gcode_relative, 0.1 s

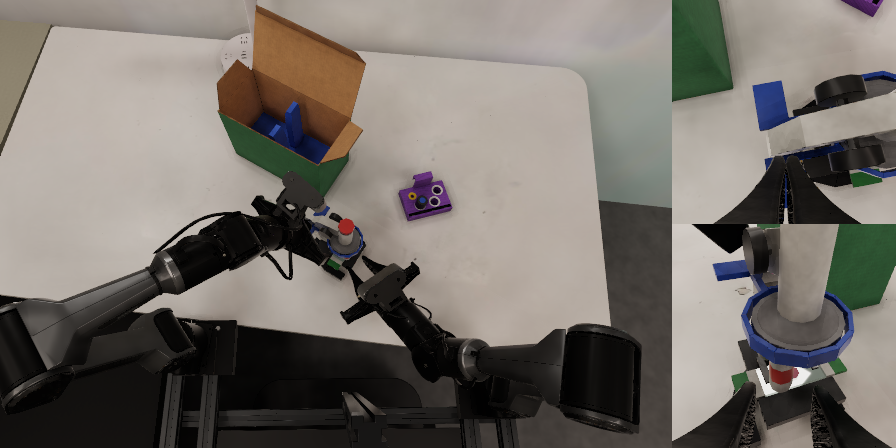R 174 -21 103, 68 60 -42, 66 -75 0, 29. L 231 84 150, 43 -32 -85, -59 -81 0, 0. Camera -23 2 878, 34 4 -94, 12 -99 0

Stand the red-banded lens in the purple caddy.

T1 G91 G1 X3.0 Y3.1 Z-2.2 A0.0 B0.0 C0.0 S28.7
